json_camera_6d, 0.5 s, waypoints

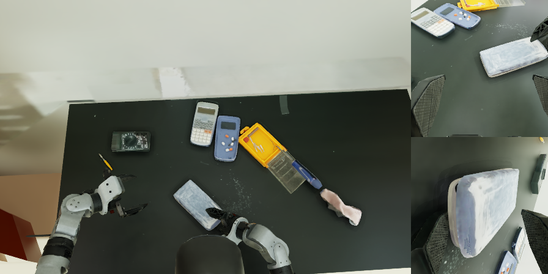R 23 239 1018, -71 -15 68, -39 -73 -57, 63. L -180 145 930, 79 -15 60, 45 81 -38, 81. Camera 1060, 2 -42 -91
{"right": {"position": [0.023, 0.239, 1.018], "rotation": [-0.586, 0.667, -0.461, -0.386, -0.729, -0.565], "gripper": 0.063}, "left": {"position": [-0.180, 0.145, 0.930], "rotation": [0.426, -0.566, -0.706, 0.446, 0.810, -0.381], "gripper": 0.081}}

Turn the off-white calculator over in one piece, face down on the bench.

{"right": {"position": [0.042, 0.256, 1.006], "rotation": [-0.584, 0.668, -0.461, -0.384, -0.728, -0.569], "gripper": 0.064}, "left": {"position": [-0.180, 0.146, 0.931], "rotation": [0.427, -0.566, -0.705, 0.447, 0.810, -0.380], "gripper": 0.082}}
